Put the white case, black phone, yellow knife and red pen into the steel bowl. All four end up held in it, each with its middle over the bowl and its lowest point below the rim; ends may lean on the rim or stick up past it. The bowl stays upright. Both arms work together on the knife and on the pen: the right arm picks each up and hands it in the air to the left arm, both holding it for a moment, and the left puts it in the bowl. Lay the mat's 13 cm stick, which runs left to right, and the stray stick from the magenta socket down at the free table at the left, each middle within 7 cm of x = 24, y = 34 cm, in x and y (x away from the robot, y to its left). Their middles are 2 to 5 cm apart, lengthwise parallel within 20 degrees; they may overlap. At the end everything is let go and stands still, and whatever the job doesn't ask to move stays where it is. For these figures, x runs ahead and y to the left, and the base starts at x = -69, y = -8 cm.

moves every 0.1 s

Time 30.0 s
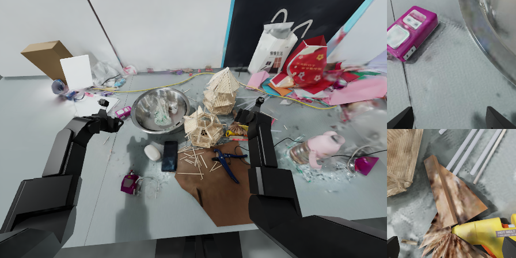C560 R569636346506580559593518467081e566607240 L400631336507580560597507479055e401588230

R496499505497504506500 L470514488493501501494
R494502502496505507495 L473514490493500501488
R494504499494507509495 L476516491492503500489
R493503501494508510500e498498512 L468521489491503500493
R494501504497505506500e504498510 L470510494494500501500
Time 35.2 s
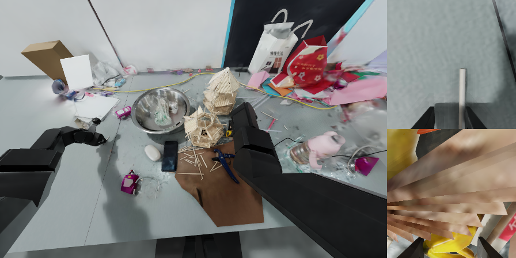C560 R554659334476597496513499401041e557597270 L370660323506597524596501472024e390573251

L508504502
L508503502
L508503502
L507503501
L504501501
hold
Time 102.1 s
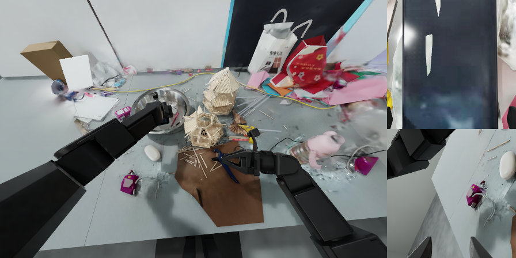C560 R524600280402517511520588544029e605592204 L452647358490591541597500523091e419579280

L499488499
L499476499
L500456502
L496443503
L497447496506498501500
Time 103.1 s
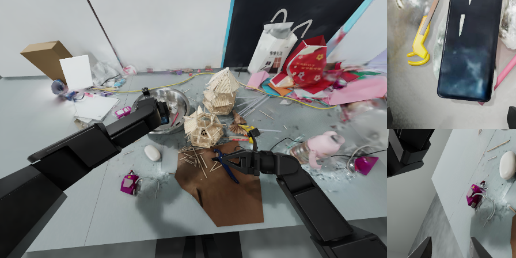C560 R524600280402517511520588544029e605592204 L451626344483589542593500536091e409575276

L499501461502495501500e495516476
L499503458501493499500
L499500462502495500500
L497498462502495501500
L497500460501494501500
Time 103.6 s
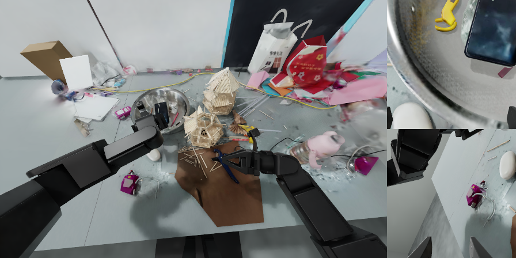C560 R524600280402517511520588544029e605592204 L449626325474586545587501549091e408582265

L499501461501495501500e506526461
L500513457499492499500
L502516458500491499500
L500513464500491499500
L498520474500491499500e519522458
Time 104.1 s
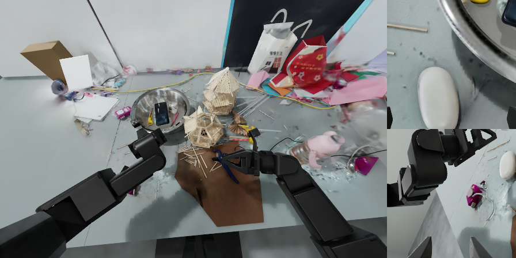C560 R524600280402517511520588544029e605592204 L447630307466583544580501560091e413594246

L499523484501492500500e522520464
L503523486500493499500
L499520490500495500500
L496515492500496501500e520512471
L497513493500496501500e523512469
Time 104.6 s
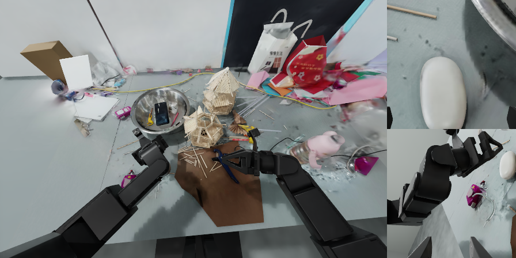C560 R524600280402517511520588544029e605592204 L448638303463582544575499566091e423601232

L500514491499495499500
L499513494498497500500
L495509497e519506481
L497510496499497501500e523507477
L500513490499495499500
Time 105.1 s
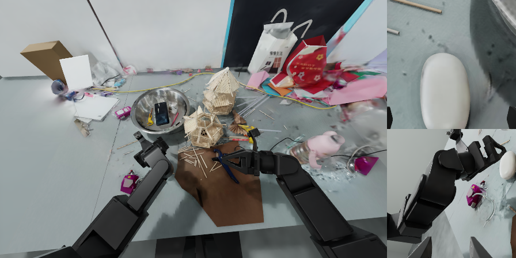C560 R524600280402517511520588544029e605592204 L447641303460581543573499568091e432605224

L500511494
L495505496e508502491
L496503497e507501492
L498503495
L499503496
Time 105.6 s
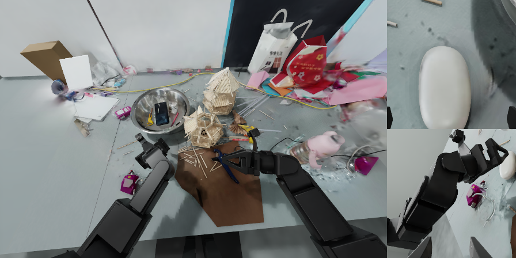C560 R524600280402517511520588544029e605592204 L448643302461582542572499569091e435605221

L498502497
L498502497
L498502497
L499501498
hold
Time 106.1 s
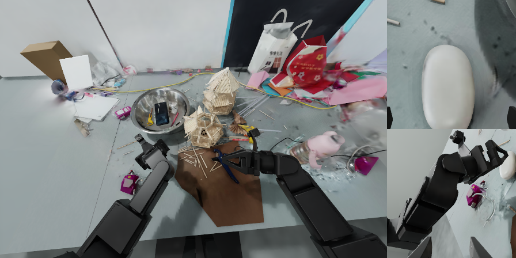C560 R524600280402517511520588544029e605592204 L448644301461582542572499569091e436605220

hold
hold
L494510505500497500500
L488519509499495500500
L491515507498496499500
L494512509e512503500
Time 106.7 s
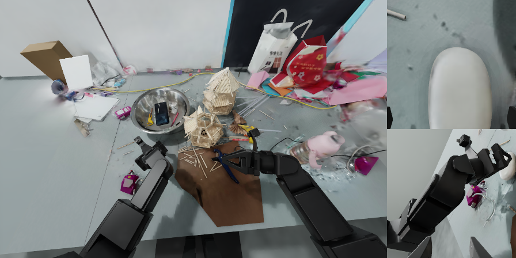C560 R524600280402517511520588544029e605592204 L444650300458583538569502573091e437606219

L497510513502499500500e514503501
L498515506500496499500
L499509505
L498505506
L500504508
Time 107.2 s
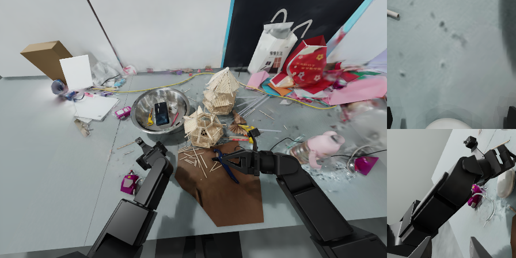C560 R524600280402517511520588544029e605592204 L443656302457582538568501573091e442607218

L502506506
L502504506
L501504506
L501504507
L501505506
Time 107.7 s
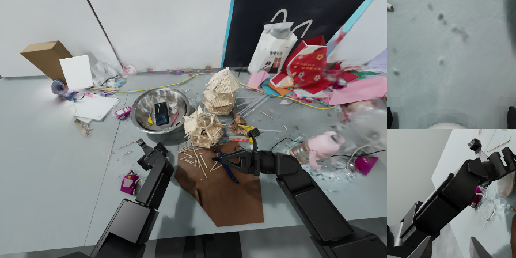C560 R524600280402517511520588544030e605592204 L443660302457582538568501574091e443607218

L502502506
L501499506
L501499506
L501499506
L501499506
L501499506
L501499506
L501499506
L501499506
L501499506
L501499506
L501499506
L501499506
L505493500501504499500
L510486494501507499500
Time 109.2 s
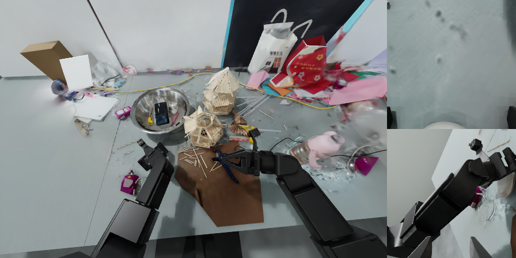C560 R524600280402517511520588544030e605592204 L443660302458583538568501573091e444607218

L516487487501510500505
L513492481501509500505
L511497481501508500500
L507495490502506500500
L506496492501504500500
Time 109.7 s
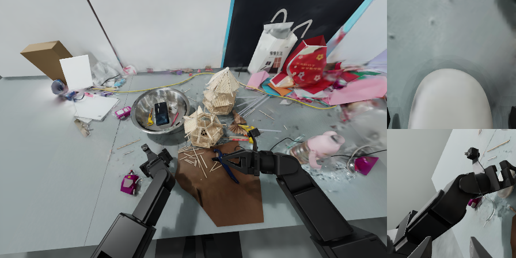C560 R524600280402517511520588544030e605592204 L450658295465583543577500564094e441606210

L505496494501504501500
L506498493501504501500
L504498494501503500500
L503500496
L502501498
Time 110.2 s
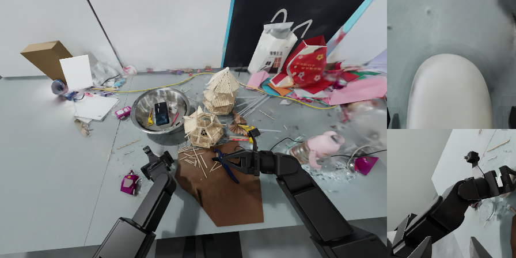C560 R524600280402517511520588544030e605592204 L452658293465582545579500561094e441605207

L502504496
L502504496
L501504495
L501502497
L501501497
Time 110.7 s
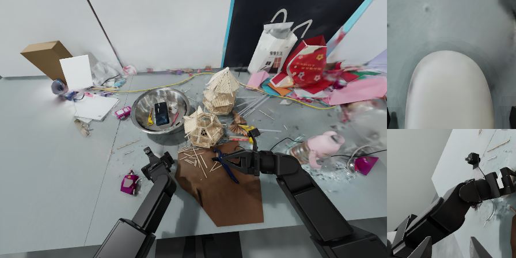C560 R524600280402517511520588544030e605592204 L452659293466582546580500560094e441605207

L501501498
L501501497
L501500498
hold
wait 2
L501499501500500500494
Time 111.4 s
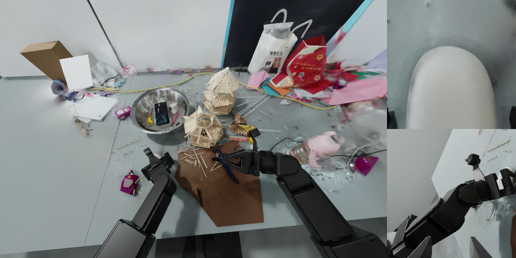C560 R524600280402517511520588544030e605592204 L452660292466582545580500560094e441605206

L500500500500500500494
L501499501501501500488
L500499501500500500488
L500500499500500500488
L500499501501501501488
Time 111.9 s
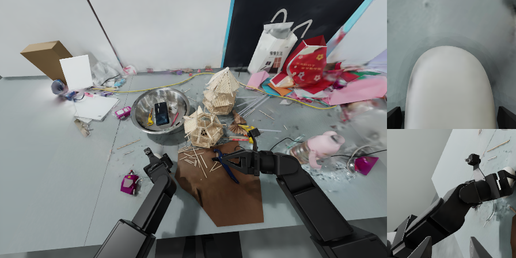C560 R524600280402517511520588544030e605592204 L452660292466582546580500560072e441605206

L500500500500500500488
L500500499500500500488
L500500500500500500488
L500500500500500500488
L500500500500500500494
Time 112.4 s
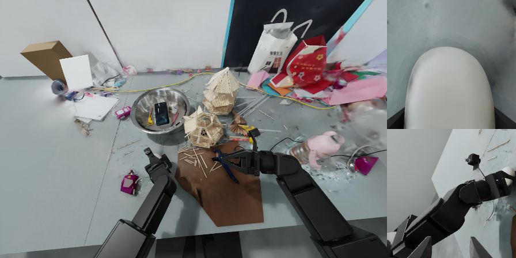C560 R524600280402517511520588544030e605592204 L452660292466582546580500560061e441605206

L500500500500500500494
L500491500500500500494
L500482499500500500504
L500468503
L499459505
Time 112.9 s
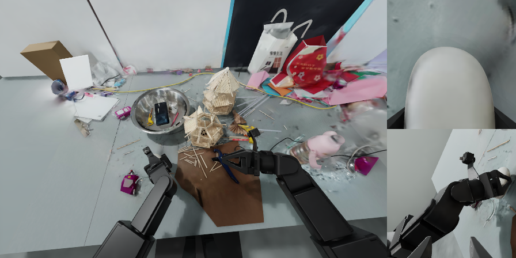C560 R524600280402517511520588544030e605592204 L453653290466584543579501561061e440605206

L497447507503501501500
L499440509503502500500
L502447513505502499500
L500454516507501499500e501502507
L501474512505501499500e505502503
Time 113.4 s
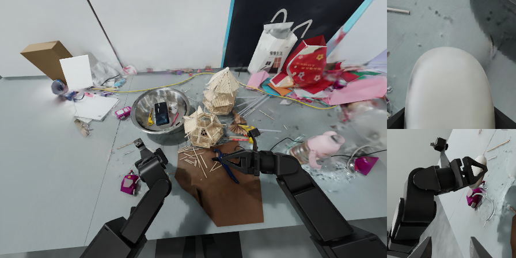C560 R524600280402517511520588544030e605592204 L453633290466583544581502559061e434604209

L499487508503499499500
L500495506
L499495506
L499496505
L499496505
L499496505
L499496505
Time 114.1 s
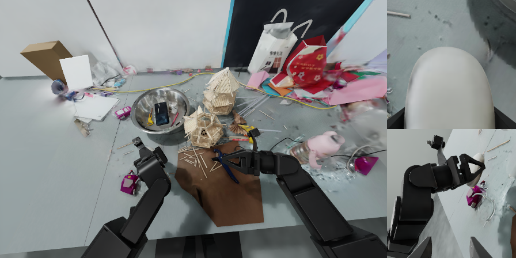C560 R524600280402517511520588544030e605592204 L453631290466583544580501560061e435604209

L499497504
L500497503
L500499501
L500499502
hold
hold
